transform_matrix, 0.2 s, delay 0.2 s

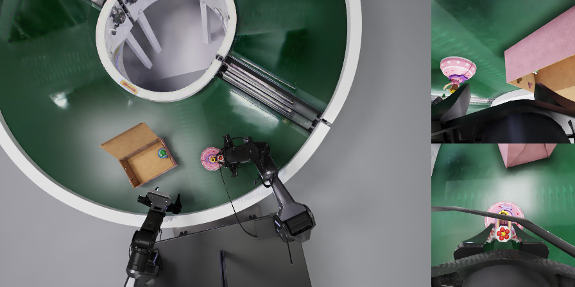R 360 -105 110, 2 57 -82, 100 -4 0, 24. L 280 128 156, 58 -29 -76, 50 87 4, 80. Camera 380 -85 1189, 4 -2 -100, -26 -97 1
right matrix: 0.029 0.999 0.024 0.360 0.818 -0.037 0.574 -0.105 0.575 0.003 -0.818 0.110; gripper: 0.024
left matrix: -0.650 0.497 0.575 0.280 0.403 0.867 -0.294 0.128 -0.645 0.041 -0.763 0.156; gripper: 0.080

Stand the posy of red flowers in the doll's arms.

right matrix: 0.036 0.999 0.029 0.362 0.807 -0.046 0.588 -0.102 0.589 0.002 -0.808 0.109; gripper: 0.022
left matrix: -0.649 0.496 0.576 0.280 0.403 0.867 -0.293 0.128 -0.645 0.042 -0.763 0.156
